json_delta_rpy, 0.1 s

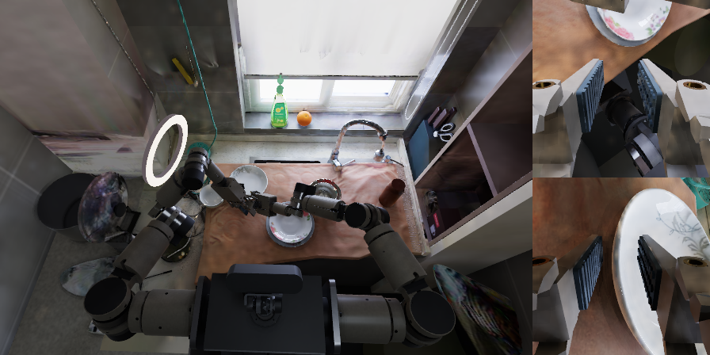R 497 104 34, 46 64 -61, 80 0 60, 25. L 350 73 234, -17 -43 -88, -31 -83 47, 25. Camera -86 -21 1238, 50 3 -87, 3 -100 -2

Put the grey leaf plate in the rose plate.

{"right": {"grip": 0.30}, "left": {"grip": 0.35}}
